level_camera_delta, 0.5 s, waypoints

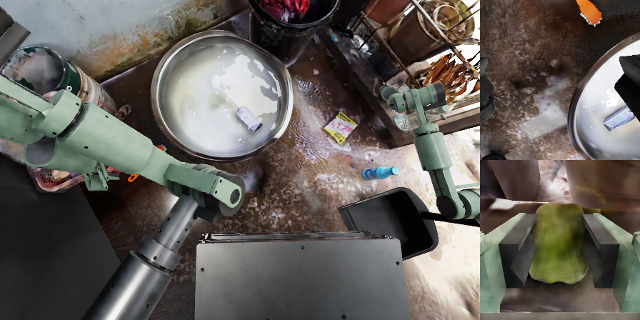R 705 767 423, 55 69 47, 64 1 -77, 31. L -252 495 85, 3 100 -2, -3 2 100, 75. Camera 896, 8 98 17, 100 -8 0

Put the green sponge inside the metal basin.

R444459489508489504469 L500500500
